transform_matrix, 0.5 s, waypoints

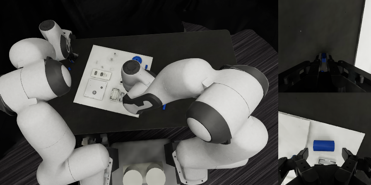R 339 26 66, -1 3 -100, -100 8 2, 78. L 595 372 28, -1 0 -100, -29 -96 0, 8. Camera 20 7 1091, 30 -2 -95, -9 -100 -1
right matrix: -0.076 -0.997 -0.014 0.339 -0.997 0.075 0.033 0.026 -0.031 0.016 -0.999 0.066; gripper: 0.078
left matrix: 0.956 -0.292 -0.006 0.595 -0.292 -0.956 -0.003 0.372 -0.005 0.005 -1.000 0.028; gripper: 0.008

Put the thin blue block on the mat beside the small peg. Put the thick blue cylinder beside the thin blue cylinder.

right matrix: -0.053 -0.998 -0.014 0.342 -0.999 0.053 0.002 0.022 -0.002 0.014 -1.000 0.066
left matrix: 0.952 -0.305 -0.004 0.601 -0.305 -0.952 -0.006 0.373 -0.002 0.006 -1.000 0.028; gripper: 0.000
